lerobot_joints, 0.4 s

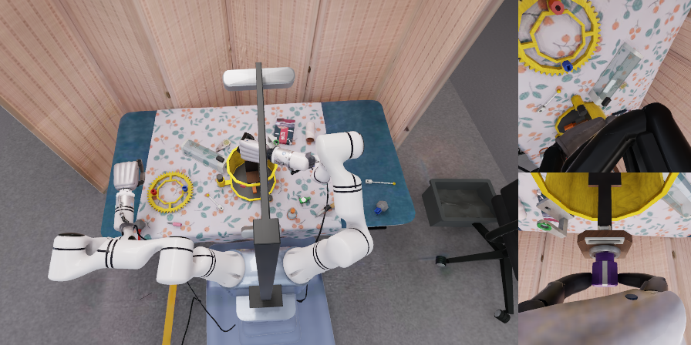R joints 112 -61 -35 -110 -62 71 -61, 447 22 317, 75 5 -66, -7 100 0, 27, tips -8 97 120, -22 120 148, -26 82 95, -39 82 75, -57 86 66. L joints -7 -50 -18 -109 74 74 16, 382 439 260, 50 -44 -75, 86 11 51, 0, tips 11 98 103, 37 111 135, 39 81 90, 54 82 79, 65 87 60. Camera -183 14 1245, 48 -2 -88, -6 -100 -2
{"right_j1.pos": 112.1, "right_j2.pos": -61.2, "right_j3.pos": -34.8, "right_j4.pos": -109.8, "right_j5.pos": -61.7, "right_j6.pos": 71.4, "right_j7.pos": -60.8, "right_grip.pos": 26, "right_thumb_x.pos": -7.8, "right_thumb_y.pos": 97.4, "right_thumb_z.pos": 119.7, "right_index_x.pos": -21.5, "right_index_y.pos": 119.5, "right_index_z.pos": 148.0, "right_middle_x.pos": -26.5, "right_middle_y.pos": 82.1, "right_middle_z.pos": 94.8, "right_ring_x.pos": -39.4, "right_ring_y.pos": 82.3, "right_ring_z.pos": 75.3, "right_little_x.pos": -56.5, "right_little_y.pos": 86.3, "right_little_z.pos": 66.3, "left_j1.pos": -7.2, "left_j2.pos": -49.8, "left_j3.pos": -17.5, "left_j4.pos": -108.7, "left_j5.pos": 73.9, "left_j6.pos": 73.6, "left_j7.pos": 16.3, "left_grip.pos": 0, "left_thumb_x.pos": 10.8, "left_thumb_y.pos": 97.6, "left_thumb_z.pos": 103.4, "left_index_x.pos": 37.2, "left_index_y.pos": 111.2, "left_index_z.pos": 135.1, "left_middle_x.pos": 38.9, "left_middle_y.pos": 81.4, "left_middle_z.pos": 89.9, "left_ring_x.pos": 54.2, "left_ring_y.pos": 82.2, "left_ring_z.pos": 78.6, "left_little_x.pos": 65.1, "left_little_y.pos": 87.1, "left_little_z.pos": 60.3}

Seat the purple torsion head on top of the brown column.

{"right_j1.pos": 110.9, "right_j2.pos": -63.2, "right_j3.pos": -34.4, "right_j4.pos": -109.0, "right_j5.pos": -61.1, "right_j6.pos": 72.4, "right_j7.pos": -62.1, "right_grip.pos": 17, "right_thumb_x.pos": -7.8, "right_thumb_y.pos": 97.3, "right_thumb_z.pos": 119.9, "right_index_x.pos": -21.5, "right_index_y.pos": 119.2, "right_index_z.pos": 147.9, "right_middle_x.pos": -26.5, "right_middle_y.pos": 82.1, "right_middle_z.pos": 94.8, "right_ring_x.pos": -39.4, "right_ring_y.pos": 82.3, "right_ring_z.pos": 75.3, "right_little_x.pos": -56.5, "right_little_y.pos": 86.3, "right_little_z.pos": 66.3, "left_j1.pos": -7.2, "left_j2.pos": -49.8, "left_j3.pos": -17.5, "left_j4.pos": -108.7, "left_j5.pos": 73.9, "left_j6.pos": 73.6, "left_j7.pos": 16.3, "left_grip.pos": 0, "left_thumb_x.pos": 11.0, "left_thumb_y.pos": 97.6, "left_thumb_z.pos": 104.0, "left_index_x.pos": 37.1, "left_index_y.pos": 110.4, "left_index_z.pos": 134.7, "left_middle_x.pos": 38.9, "left_middle_y.pos": 81.4, "left_middle_z.pos": 89.9, "left_ring_x.pos": 54.2, "left_ring_y.pos": 82.2, "left_ring_z.pos": 78.5, "left_little_x.pos": 65.1, "left_little_y.pos": 87.1, "left_little_z.pos": 60.3}
